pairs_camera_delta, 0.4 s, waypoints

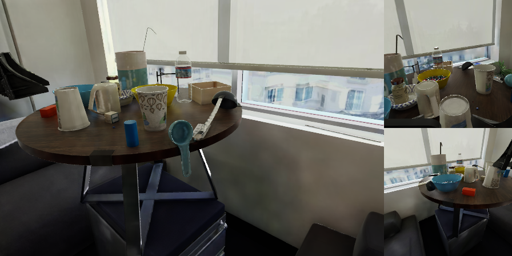R -413 -115 637, 88 -25 39, 46 38 -80, 74. Camera 240, -3 -93 -37

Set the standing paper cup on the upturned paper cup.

position x=+33 y=-4 z=-40 rotation rx=+9.0 ry=-8.8 rz=+5.5
